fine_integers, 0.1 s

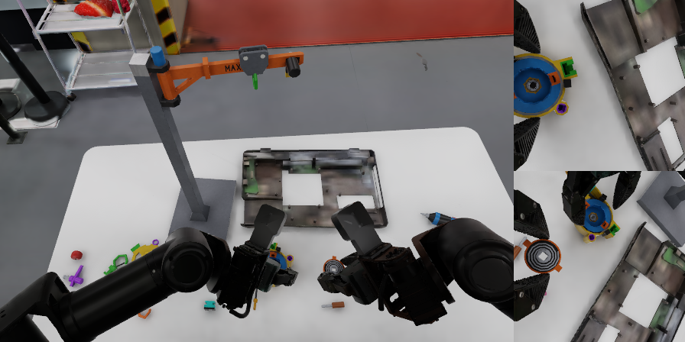R 390 -122 126, 40 26 -88, 54 -84 0, 44. L 435 5 41, 41 -22 -89, -46 -89 1, 75. Camera 144 -2 845, 56 5 -82, 1 -100 -5
38973,-12206,12600,-28015,-8165,-7007,4361,43471,540,4137,28543,-6941,6984,7530

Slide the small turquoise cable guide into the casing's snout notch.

38981,-12220,12607,-28012,-8180,-6996,0,43376,530,4617,28554,-6943,6955,7605
